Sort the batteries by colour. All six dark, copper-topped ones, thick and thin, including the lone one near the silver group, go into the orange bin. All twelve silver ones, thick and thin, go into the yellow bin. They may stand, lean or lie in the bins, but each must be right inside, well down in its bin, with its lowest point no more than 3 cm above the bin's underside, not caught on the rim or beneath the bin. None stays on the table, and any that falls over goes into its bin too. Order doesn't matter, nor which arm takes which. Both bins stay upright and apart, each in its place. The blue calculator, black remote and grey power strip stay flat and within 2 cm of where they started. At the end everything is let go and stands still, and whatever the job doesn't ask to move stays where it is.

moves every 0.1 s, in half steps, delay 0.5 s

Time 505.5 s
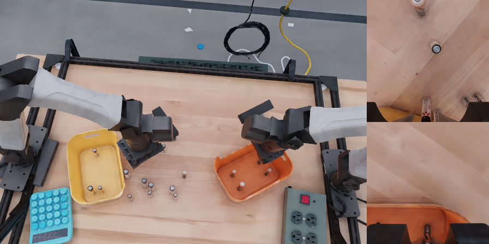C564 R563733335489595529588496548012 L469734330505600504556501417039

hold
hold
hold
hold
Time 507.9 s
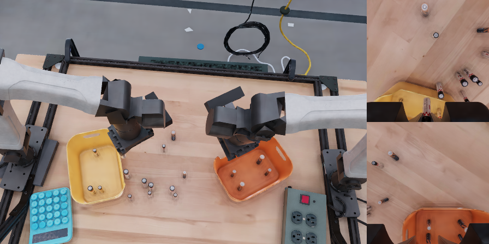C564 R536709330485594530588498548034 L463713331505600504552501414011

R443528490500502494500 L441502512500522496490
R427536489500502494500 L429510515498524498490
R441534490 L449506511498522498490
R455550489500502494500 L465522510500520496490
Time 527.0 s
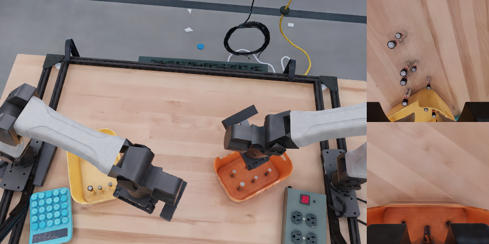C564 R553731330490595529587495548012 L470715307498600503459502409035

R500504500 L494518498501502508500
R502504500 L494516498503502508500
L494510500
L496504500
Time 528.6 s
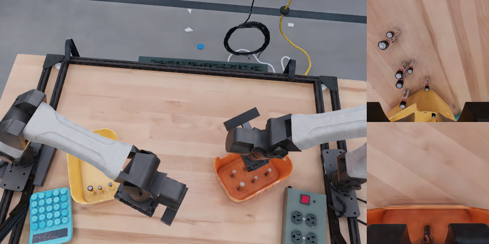C564 R552734329488595530589497546012 L469717306493600504457500410035

R502468500500496500500 L498554498
R504440500502492500500 L500534500
R502438500502490500500 L500518500
R502424498502482502500 L500514500
R512420497502476500500 L498514500
R522414495502470496500 L496514502
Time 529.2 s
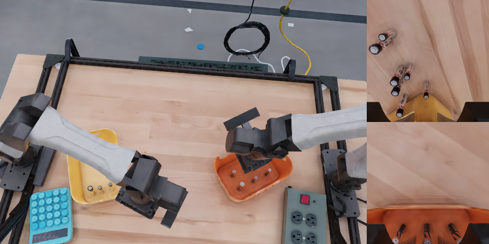C564 R553733329488595530589497546033 L469723306492600504456500410035

R530408492502462498500 L494518502
R535410488502454498500 L494520502
R535438488502460496500 L496516502
R539448485502456494500 L496518502
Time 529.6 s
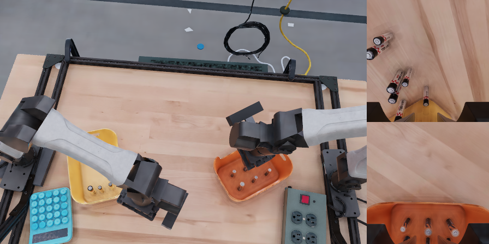C564 R552724329484594530587499550033 L469726306492600504456500410035

R543454483502450494500 L496520502
R547454483502444496500 L494524502
R547450483502442502500 L492526503
R545458483502440502500 L492528503
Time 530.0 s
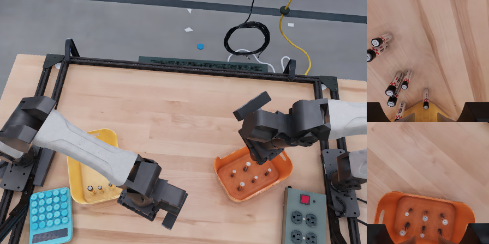C564 R555710329476592530578501562033 L469727306493600504456500410035

R543470483502442500500 L492526503
R535484486502454496500 L494522502
R531494486502458494500 L494520502
R529500488502462494500 L494518502
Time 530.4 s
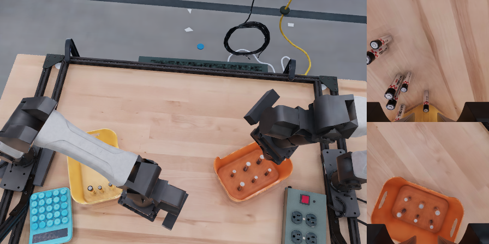C564 R561703327469592526564499577033 L469729305494600504456500410035

R527502488500464494500 L494520502
R527504488500468494500 L492520503
R525504490500464494500 L492522503
R525506490502462496500 L490524505
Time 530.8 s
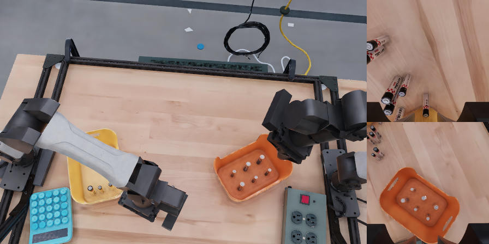C564 R567697326460589520544500590033 L469731306493600504456500410035

R525506490502460496500 L490524505
R520506493500470496500 L492520505
R512506495500480494500 L492516503
R508508497497488492500 L494514502
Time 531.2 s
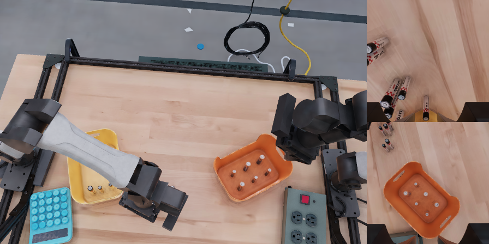C564 R570696324456589515530498595033 L470732305494600504456500410035

R506508498497492492500 L492512503
R506508498497496492500 L492512503
R506508500498496494500 L490512505
R504506500498498494500 L492508503
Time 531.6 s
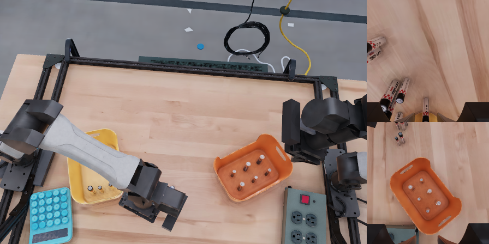C564 R573696323453588510515497599033 L469734306493600504456500410035

R502504500 L496504502
R502504498
hold
hold
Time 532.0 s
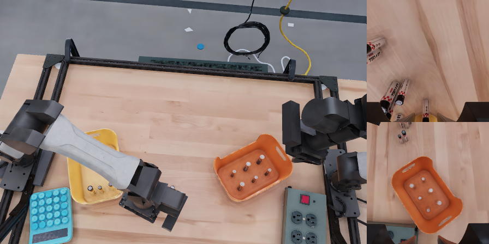C564 R573696323454588508512497599033 L469734306493600504456500410035

hold
L500498500498500500466
L500498500500500500466
L500498500500500500480
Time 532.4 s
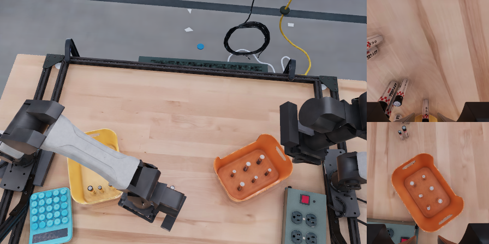C564 R574697323456589507511498599033 L468735306493600504456500410035

L500498500500500500493
L500480500500500500493
L500460500500500500493
L500440500
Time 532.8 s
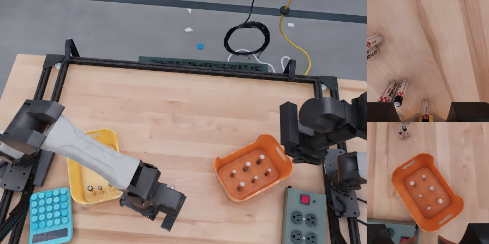C564 R574697323456589507511498599033 L468735306493600504456500410014

L506424500
L508400497
L504382498498500494493
L496362502498496494493
L486354507498490496493
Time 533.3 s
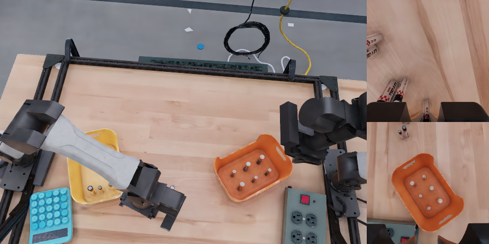C564 R574697323456589507511498599033 L468735306492600504456500410007

L456388525500480498493
L428424541500470502493
L415456550500468504493
L417480553500464504493
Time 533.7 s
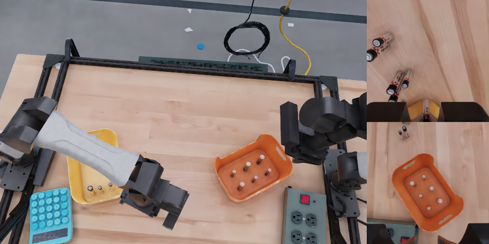C564 R574697323456589507511498599033 L470724305492600504456500410007

L427496549500464500493
L437502542498466496493
L444512540497468492493
L452522535497468488493
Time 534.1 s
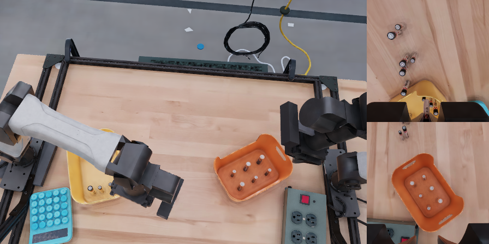C564 R574697323456589507511498599033 L464710308494600503463501407007

L454530535497470488493
L464542530497472490493
L474554526497474488493
L481558519497476488493
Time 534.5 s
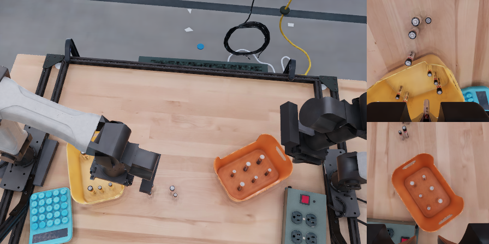C564 R574697323456589507511498599033 L450710317488599504479501402007

L495540510497482486493
L508534503497486486493
L518530501497490484493
L514532501497490486493
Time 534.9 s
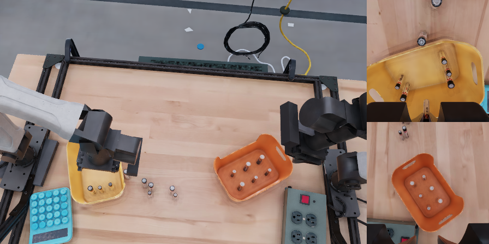C564 R574697323456589507511498599033 L440717323487599503493502400007

L510528501497492490493
L512524499497492490493
L514520499497494492493
L510518501497494492493
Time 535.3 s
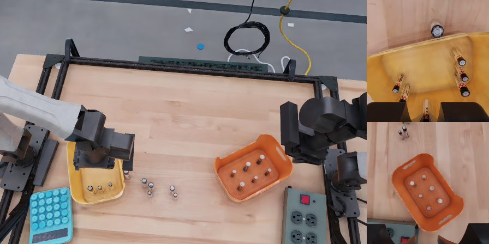C564 R574697323456589507511498599033 L435725326487599502501502400007

L508518501498494494493
L504518502500494496493
L504516500500494498493
L506512500
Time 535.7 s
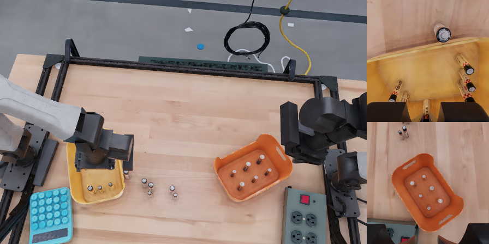C564 R574697323456589507511498599033 L435730326490599501503501400007

L506506502
L504502502
hold
hold
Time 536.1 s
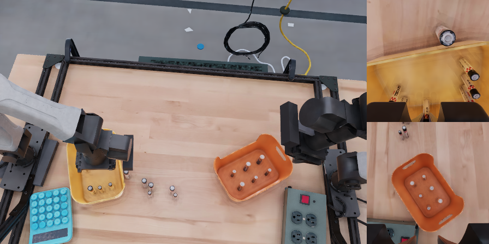C564 R574697323456589507511498599033 L435733326492600500505501400007

hold
hold
hold
hold
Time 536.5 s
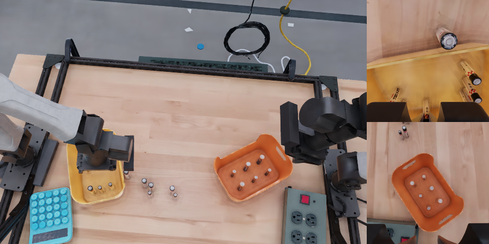C564 R574697323456589507511498599033 L436734326492600500505501400007

hold
hold
L502498500500500498531
L502498500500500498531
L508466497496508494527
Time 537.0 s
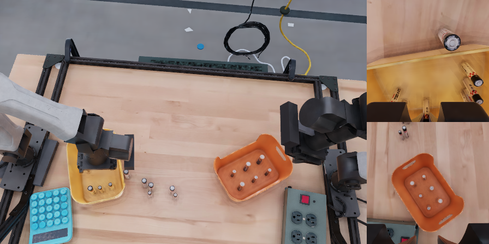C564 R574697323456589507511498599033 L436734326492600500507501400007

L514434495493516490506
L537406490489530483500
L559392486486540477500
L573406481486548477500
L571422479487552479500
L569442478487554483500
